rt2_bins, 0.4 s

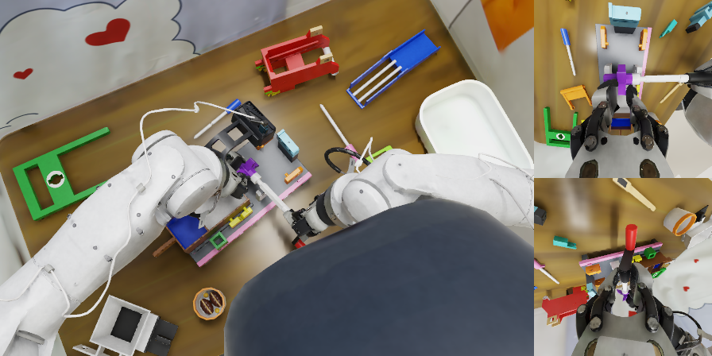R 260 -73 143, 10 40 -91, -27 89 36, 19. L 381 -11 148, 6 -36 -93, -95 -31 6, 13. Camera 179 25 1030, 20 -9 -98, -42 -91 0

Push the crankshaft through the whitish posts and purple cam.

0 121 125 129 128 128 128 255 131 129 128 128 128 128 255
